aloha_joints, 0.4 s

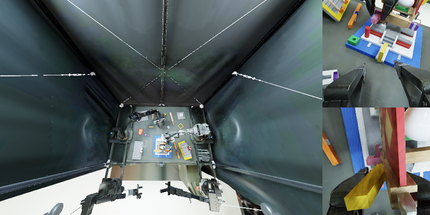R joints 4 13 12 17 63 -87, -83 -67 89, -26 3 -96, 9 100 0, 31. L joints 34 40 -7 -65 89 113, 81 -3 93, -89 -31 -34, -39 90 21, 43. Camera -180 15 1234, 43 -1 -90, 1 -100 1
[0.600, 0.692, -0.123, -1.142, 1.561, 1.965, 0.67, 0.074, 0.221, 0.208, 0.290, 1.094, -1.522, 0.48]

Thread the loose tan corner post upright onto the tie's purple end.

[0.681, 0.612, -0.180, -0.926, 1.506, 1.562, 0.68, 0.034, 0.187, 0.172, 0.288, 1.195, -1.530, 0.49]
